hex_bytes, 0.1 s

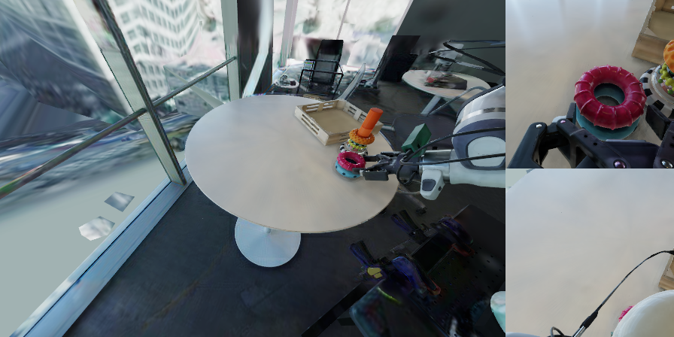R 383 421 428, -55 57 60, 73 -1 68, 88. Camera 466, 1 72 69, 100 -2 0

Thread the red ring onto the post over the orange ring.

80E800810800800800000
